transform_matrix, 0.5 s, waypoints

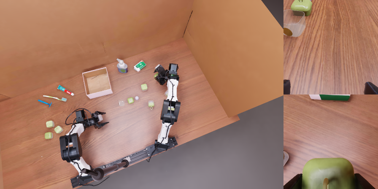R 470 -429 117, 56 27 -79, 41 -91 -2, 46. L 332 40 51, -1 -91 -41, -100 1 1, 69. Camera 3 -113 1429, 28 -11 -95, -37 -93 0
right matrix: 0.721 0.411 0.558 0.470 0.312 -0.911 0.268 -0.429 0.619 -0.019 -0.786 0.117; gripper: 0.046
left matrix: 0.004 -1.000 -0.012 0.332 -0.415 0.009 -0.910 0.040 0.910 0.009 -0.415 0.051; gripper: 0.069

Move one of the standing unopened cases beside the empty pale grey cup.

right matrix: 0.401 0.866 0.298 0.390 0.665 -0.499 0.555 -0.232 0.630 -0.024 -0.776 0.140; gripper: 0.042
left matrix: 0.004 -1.000 -0.013 0.332 -0.413 0.010 -0.911 0.040 0.911 0.009 -0.413 0.051; gripper: 0.070
